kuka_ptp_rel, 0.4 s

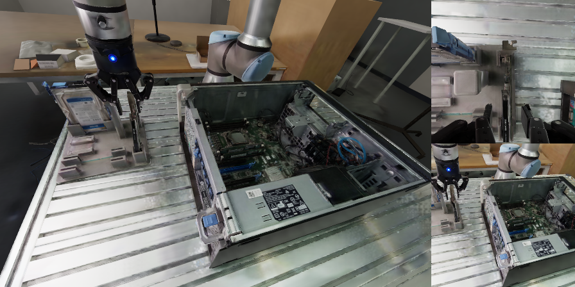R joints 24 -91 122 -122 -95 -67, 278 -343 135, -7 -3 -100, -5 100 -2, 40. Camera 685 -269 415, -63 28 -72, 29 95 12

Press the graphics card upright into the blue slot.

PTP_REL {A1 -0.08, A2 2.08, A3 2.61, A4 -4.83, A5 0.03, A6 -0.64}
GRIP(40.3)
